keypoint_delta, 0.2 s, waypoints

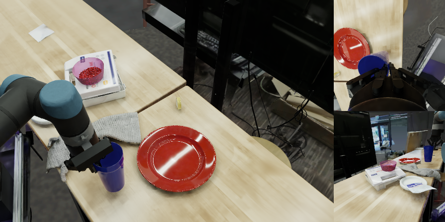R -195 760 485, 8 100 6, -80 10 -59, 5. Camera 924, 0 74 67, 100 0 0

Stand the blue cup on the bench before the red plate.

R501506500496500498504499504
